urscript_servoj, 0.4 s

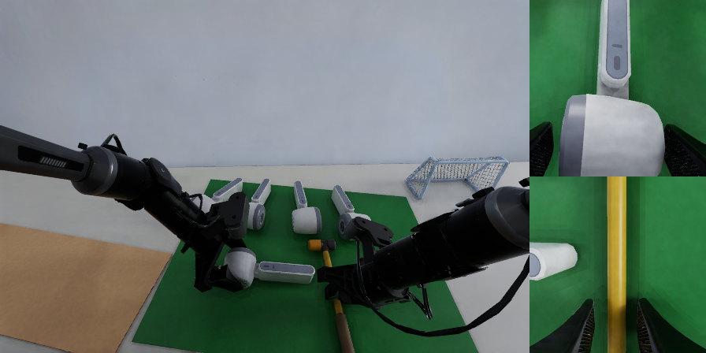R joints 20 103 -33 95 16 -70, 275 -130 22, 28 38 -88, 3 -92 -39, 27. L joints -12 111 -62 -48 45 108, 314 55 42, -1 -56 -83, -100 3 0, 75. Camera 11 5 470, 81 1 -59, 2 -100 2
servoj([0.3562, 1.7956, -0.5800, 1.6534, 0.2716, -1.2150]) # right
rq_move(187) # right
servoj([-0.2031, 1.9419, -1.0822, -0.8435, 0.7923, 1.8813]) # left
rq_move(64) # left

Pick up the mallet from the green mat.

servoj([0.3595, 1.8008, -0.5812, 1.6302, 0.2660, -1.1901]) # right
rq_move(255) # right
servoj([-0.1990, 1.9443, -1.0799, -0.8555, 0.7956, 1.8957]) # left
rq_move(78) # left
